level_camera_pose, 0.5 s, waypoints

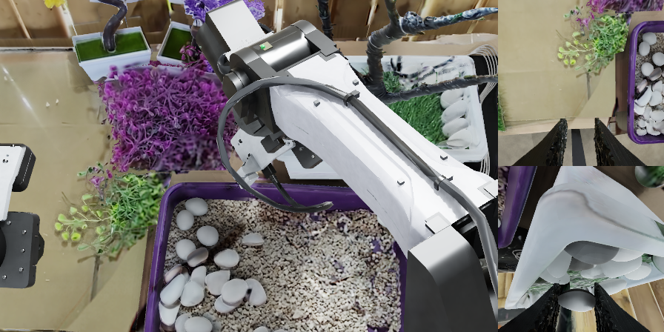R 98 626 387, 45 79 40, -51 -14 85, 31. L -228 593 215, 12 93 36, 99 -10 -8, 26. Camera 762, 0 89 46, 100 0 0
R524656347545579540449486585031 L443648304512593536599490492026

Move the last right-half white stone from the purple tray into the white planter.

R524652337541582540455480587046
